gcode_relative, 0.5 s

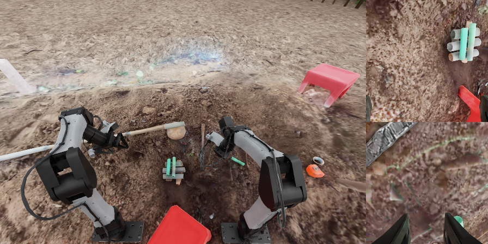R 338 -200 112, 21 4 -98, 74 -65 13, 33. L 298 302 201, 7 -50 -86, -3 -86 50, 96. Camera -90 8 835, 66 -1 -75, 1 -100 2

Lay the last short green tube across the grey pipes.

T1 G91 G1 X6.9 Y-65.2 Z-5.7 A0.8 B-3.0 C10.8 S39.2
T2 G91 G1 X0.0 Y0.0 Z0.0 A0.0 B0.0 C0.0 S96.0
